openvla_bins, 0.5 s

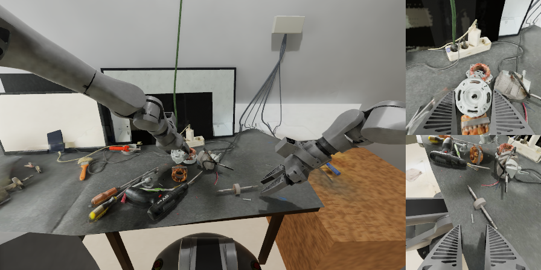R 234 196 621, -51 65 56, 33 -45 83, 53. L -112 79 767, 13 43 90, 99 -2 -13, 78. Base. Camera 563, 1 -87 -49

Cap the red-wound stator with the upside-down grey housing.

128 128 128 128 128 128 115 138 115 150 129 125 127 78 128 128 128
